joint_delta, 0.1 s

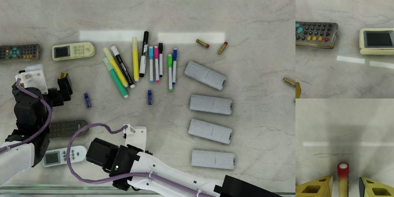R joints 70 118 80 -53 0 70, 130 40 13, -1 -2 -100, 0 -100 2, 26. L joints -6 92 22 38 -15 -7, 370 305 50, 83 16 -53, 17 -98 -4, 93. Camera 151 -1 847, 20 1 -98, 0 -100 -1

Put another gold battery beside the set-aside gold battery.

R498500498501496498541
